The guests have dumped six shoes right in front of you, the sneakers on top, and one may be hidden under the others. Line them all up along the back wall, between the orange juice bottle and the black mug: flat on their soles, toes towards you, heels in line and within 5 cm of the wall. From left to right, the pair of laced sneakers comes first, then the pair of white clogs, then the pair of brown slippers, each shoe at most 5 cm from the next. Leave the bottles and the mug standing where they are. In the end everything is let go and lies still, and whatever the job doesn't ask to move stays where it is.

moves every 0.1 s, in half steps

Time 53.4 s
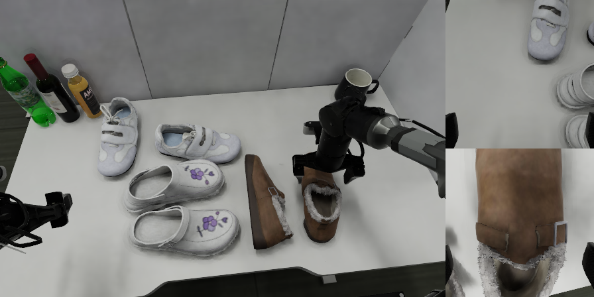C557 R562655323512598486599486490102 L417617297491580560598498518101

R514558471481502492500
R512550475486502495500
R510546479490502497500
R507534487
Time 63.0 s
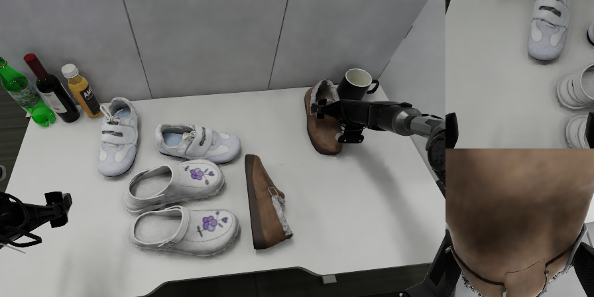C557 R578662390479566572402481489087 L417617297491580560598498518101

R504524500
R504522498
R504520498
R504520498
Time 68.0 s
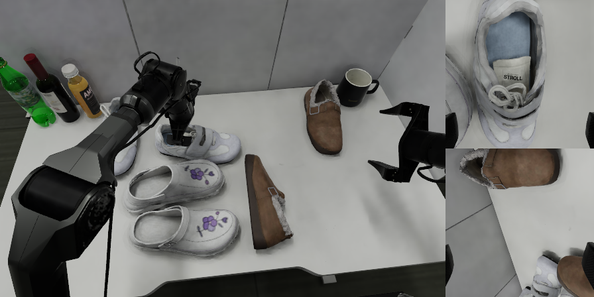C557 R582623332473569567487567427101 L475642360508595531512469594101

R510498475509466461500
R510498475507466460500
R510498475507468460500
R510498475507468458500
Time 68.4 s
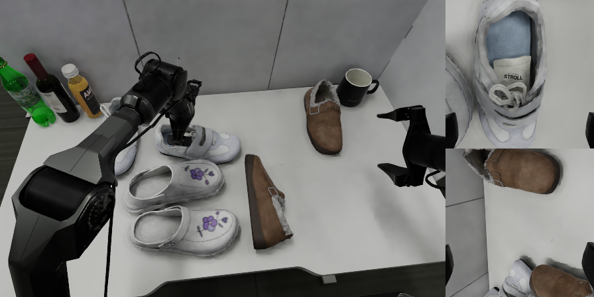C557 R583622329475570567514571431101 L475642360508595531512469594101

R512498475507466458500
R512500473505466458500
R510500473505466460500
R512500473505466460500
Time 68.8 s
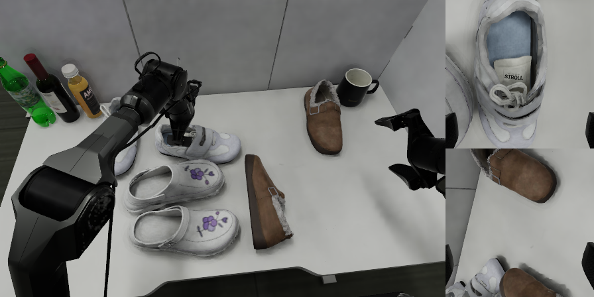C557 R585621327478572566541568439101 L475642360508595531512469594101

R512502473505466460500
R514502473505466458500
R514500473503466458500
R514500475503466458500
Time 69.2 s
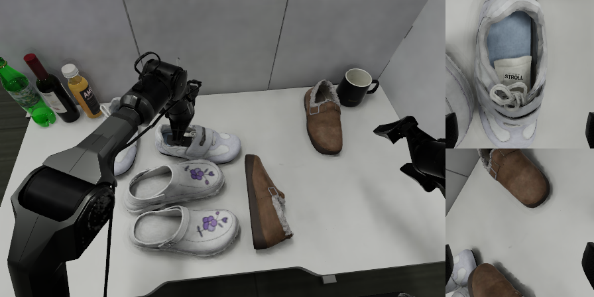C557 R586621324481574564565558452101 L475641359508595531512469594101

R514500475503468460500
R516498475503468460500
R516498473503468458500
R518500473501466458500
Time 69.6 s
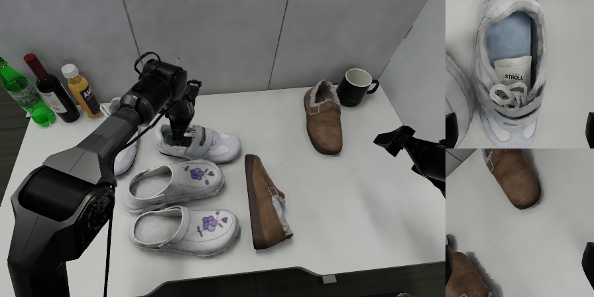C557 R588620321485576563584544468101 L475641359508595531512469594101

R519500469501468458500
R519502465499468458500
R521504462499470460500
R521506460499474464500
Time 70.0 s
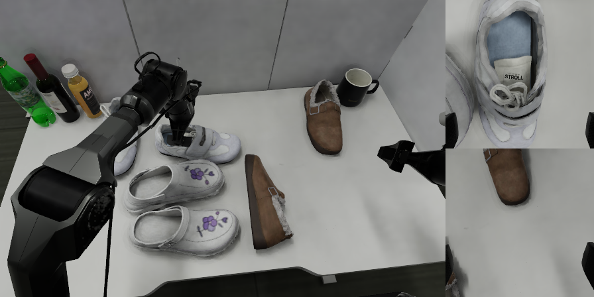C557 R591619317490578562596525485101 L475641359508595531512469594101

R519506463498480470500
R517506467496486474500
R514506471496488478500
R514506473495490482500
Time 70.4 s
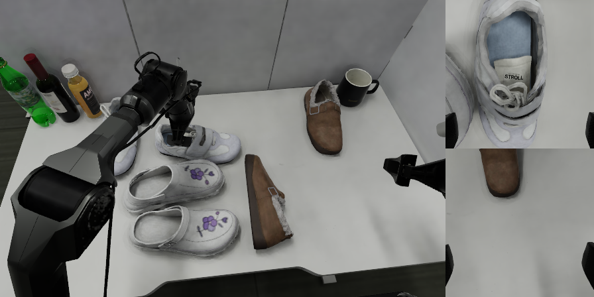C557 R593620313495579561599511493101 L475641359508595531512469594101

R512506475497490482500
R512506477497492484500
R512506477497494486500
R509506483497496490500
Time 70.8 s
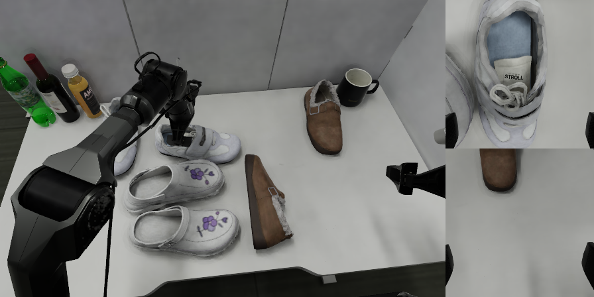C557 R594620311497580561600504499101 L475641359508595531512469594101

R509506487498498494500
R507506491
R507504491
R505502492
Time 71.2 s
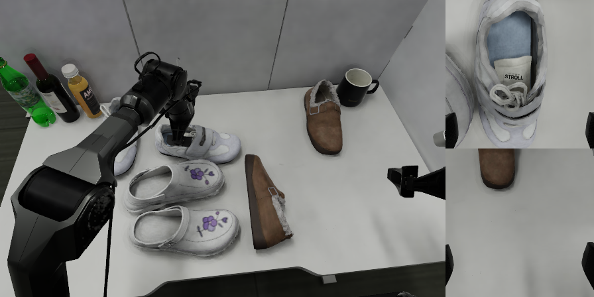C557 R595620310498580560600502500101 L475641359508595531512469594101

R505502492
R502502494
R502502496
hold
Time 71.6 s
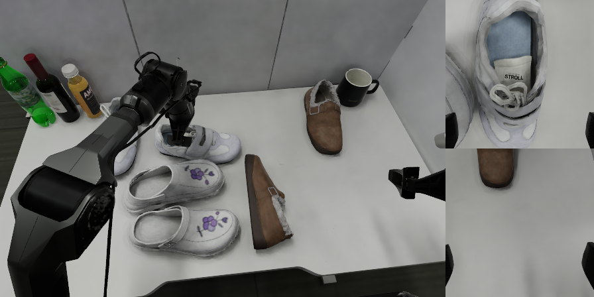C557 R595620310499580560600502499101 L475641359508595531512469594101

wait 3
L502506502
L504512502500500504500
L508526505497500508500
L512542505495500512500
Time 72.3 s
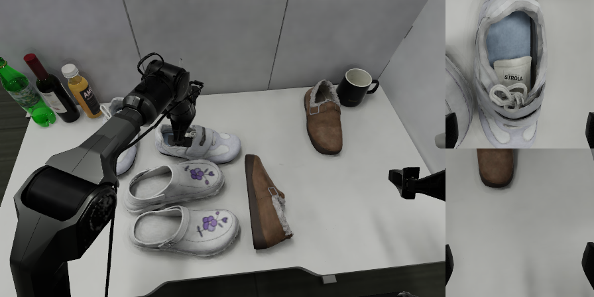C557 R595620309499580560600502499101 L476643360506595531513469594101

L511556507493500511500
L509560509493498511500
L505560512491498509500
L503558512491498509500
